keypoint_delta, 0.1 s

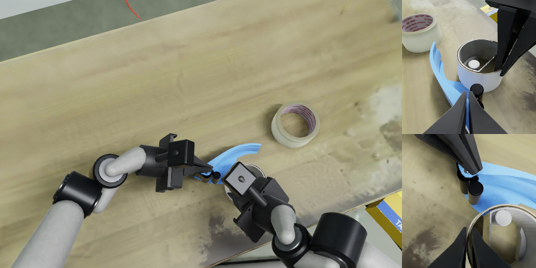R 89 676 104, -48 77 42, 65 0 76, 6. L 34 662 152, 92 40 -2, -4 4 -100, 2. Camera 726, 3 95 32, 100 -4 0

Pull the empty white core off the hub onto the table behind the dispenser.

R500500500504500505496500497 L498508495497505493497507502
